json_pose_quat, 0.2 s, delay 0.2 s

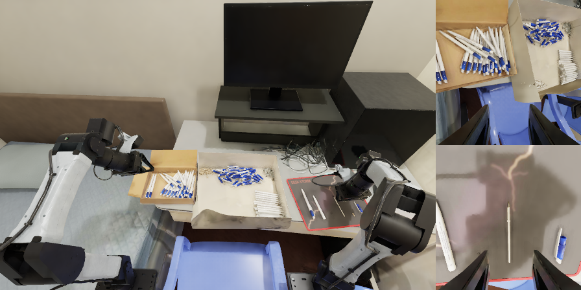R 295 -501 62, 11 -4 -99, 11 -99 5, 44. L 285 266 269, 34 -45 -82, -15 -89 43, 39. Camera -105 -14 791, 70 4 -72, 3 -100 -3
{"right": {"position": [0.295, -0.501, 0.062], "rotation": [0.024, 0.997, 0.055, 0.052], "gripper": 0.044}, "left": {"position": [0.285, 0.266, 0.269], "rotation": [0.232, 0.954, -0.033, 0.186], "gripper": 0.039}}

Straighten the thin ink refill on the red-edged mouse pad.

{"right": {"position": [0.279, -0.489, 0.111], "rotation": [-0.009, 0.991, 0.058, 0.120], "gripper": 0.045}, "left": {"gripper": 0.040}}
